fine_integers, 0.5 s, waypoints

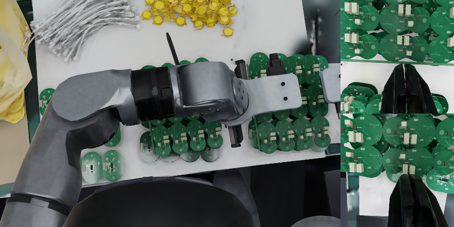R 210 -265 51, -4 41 -91, 100 8 -1, 0. L 201 -138 54, 3 -39 -92, -100 -9 0, 0. Camera 100 -2 726, 15 -1 -99, -6 -100 0
21005,-26505,5134,-19015,-20512,-4032,0,20088,-13825,5421,20920,-19171,4285,0

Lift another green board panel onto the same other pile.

21266,-22760,5160,-18802,-20587,-4188,0,20119,-10731,5460,20745,-19058,4456,0
